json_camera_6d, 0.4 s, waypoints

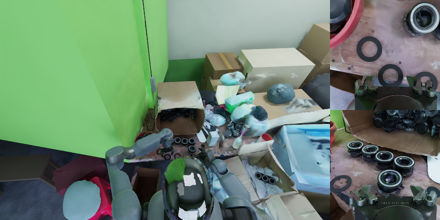R 237 335 1295, -38 -12 92, 87 -37 32, 86. L 20 374 1289, 4 68 73, 97 -21 14, 71. Camera 1214, -3 -68 -73
{"right": {"position": [0.237, 0.335, 1.295], "rotation": [-0.305, -0.920, -0.246, 0.871, -0.374, 0.318], "gripper": 0.086}, "left": {"position": [0.020, 0.374, 1.289], "rotation": [-0.249, -0.698, 0.671, 0.968, -0.207, 0.144], "gripper": 0.071}}

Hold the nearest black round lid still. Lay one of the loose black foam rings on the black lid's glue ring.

{"right": {"position": [0.226, 0.334, 1.321], "rotation": [-0.305, -0.920, -0.245, 0.871, -0.373, 0.319], "gripper": 0.086}, "left": {"position": [0.021, 0.384, 1.298], "rotation": [-0.247, -0.698, 0.672, 0.968, -0.204, 0.143], "gripper": 0.071}}
